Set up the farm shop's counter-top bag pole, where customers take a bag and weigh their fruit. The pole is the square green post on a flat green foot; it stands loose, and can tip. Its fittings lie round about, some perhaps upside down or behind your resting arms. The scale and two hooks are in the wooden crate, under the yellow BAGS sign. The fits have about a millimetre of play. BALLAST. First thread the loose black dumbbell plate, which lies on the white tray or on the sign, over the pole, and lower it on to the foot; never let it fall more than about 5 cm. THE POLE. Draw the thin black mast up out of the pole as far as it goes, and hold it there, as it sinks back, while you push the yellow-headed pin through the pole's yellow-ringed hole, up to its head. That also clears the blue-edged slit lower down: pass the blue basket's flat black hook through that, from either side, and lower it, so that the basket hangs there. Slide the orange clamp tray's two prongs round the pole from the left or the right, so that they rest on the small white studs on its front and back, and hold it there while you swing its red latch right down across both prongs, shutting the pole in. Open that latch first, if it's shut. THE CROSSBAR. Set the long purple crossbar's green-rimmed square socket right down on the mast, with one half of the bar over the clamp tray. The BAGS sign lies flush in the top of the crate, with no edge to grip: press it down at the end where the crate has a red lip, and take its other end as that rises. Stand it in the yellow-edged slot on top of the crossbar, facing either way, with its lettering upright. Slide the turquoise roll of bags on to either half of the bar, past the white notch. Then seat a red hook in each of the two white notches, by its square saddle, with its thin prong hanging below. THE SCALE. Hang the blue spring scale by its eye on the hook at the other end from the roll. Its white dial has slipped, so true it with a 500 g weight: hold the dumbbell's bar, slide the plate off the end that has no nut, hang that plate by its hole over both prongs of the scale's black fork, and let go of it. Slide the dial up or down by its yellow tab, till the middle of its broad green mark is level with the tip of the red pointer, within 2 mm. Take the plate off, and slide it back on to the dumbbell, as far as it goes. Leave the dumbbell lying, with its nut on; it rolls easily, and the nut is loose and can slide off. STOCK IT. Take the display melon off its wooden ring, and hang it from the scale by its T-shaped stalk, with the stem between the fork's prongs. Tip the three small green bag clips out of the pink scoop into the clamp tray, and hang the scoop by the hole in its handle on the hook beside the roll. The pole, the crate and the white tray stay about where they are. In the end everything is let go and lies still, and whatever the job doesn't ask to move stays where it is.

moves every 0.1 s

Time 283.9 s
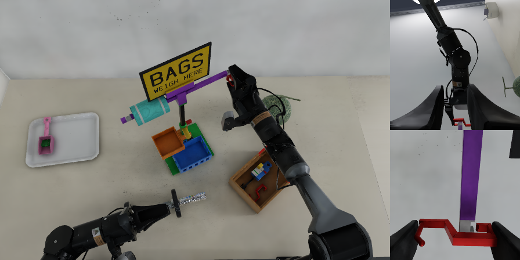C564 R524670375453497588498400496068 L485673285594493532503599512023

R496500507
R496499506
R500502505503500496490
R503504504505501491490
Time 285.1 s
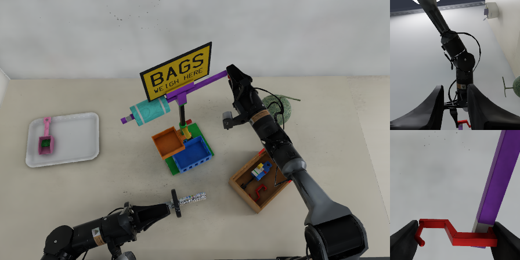C564 R525673378454496589483402487068 L485673285594493532503599512023

R496505496
R496505496
R496505496
R496505496
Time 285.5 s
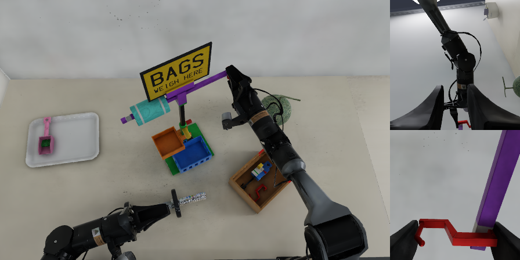C564 R524673378454496589483402487068 L485673285594493532503599512023

R497506496498500502490
R498505497497500504490
R498505497497499504490
R499506497496499505490
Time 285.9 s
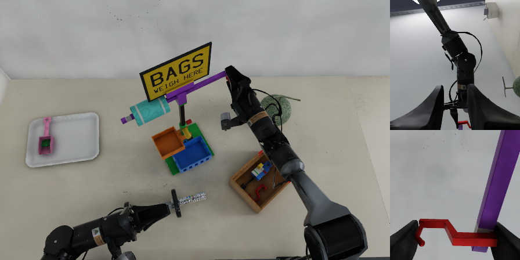C564 R523673377454496589487402488068 L485673285594493532503599512023

R499506497496499505490
R499506497496499505490
R499505498496499505490
R499506498496499505490
